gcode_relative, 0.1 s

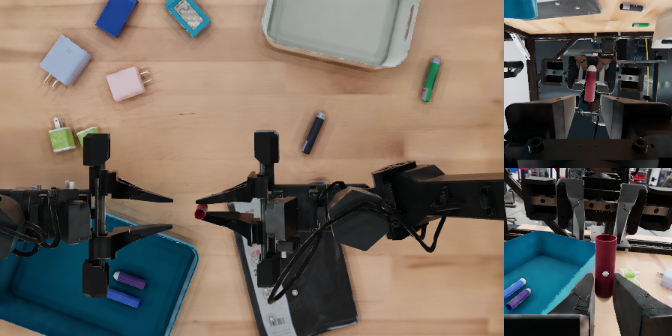R -75 46 138, -1 100 -9, 100 1 9, 13. L -78 97 160, -3 -98 -17, 100 -3 1, 26. Camera 4 -3 858, -4 -1 -100, -1 -100 1

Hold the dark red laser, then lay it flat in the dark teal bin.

T1 G91 G1 X0.9 Y2.1 Z-0.4 A0.8 B0.9 C-0.2 S0.0
T2 G91 G1 X-0.3 Y-1.0 Z0.4 A-0.6 B0.2 C0.1 S27.8
